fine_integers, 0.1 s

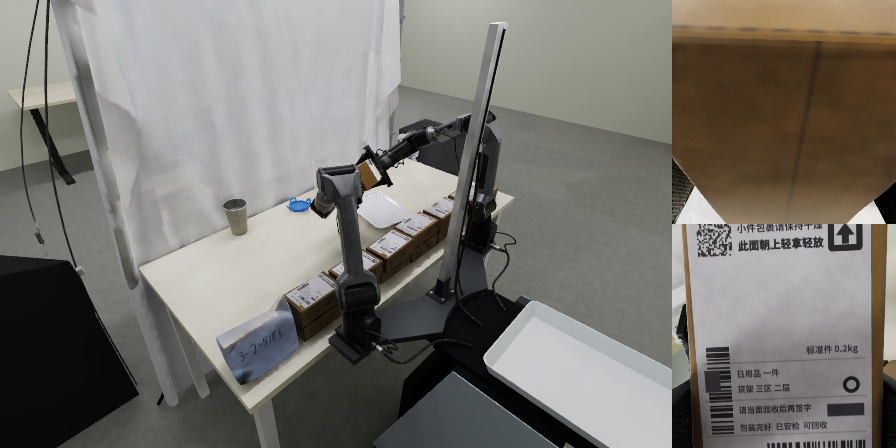R 354 -93 236, 26 88 -40, -63 -16 -76, 83. L 384 -73 212, 35 -94 -7, -62 -18 -76, 98. Camera -414 759 815, 60 -57 -56, -69 -73 0
35409,-9260,23554,-17984,8545,1940,8273,38445,-7345,21220,10756,-18455,19686,9782

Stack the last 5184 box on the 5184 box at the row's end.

35430,-9253,23588,-17984,8545,1940,6934,37250,-4848,21390,10556,-18573,19729,9940
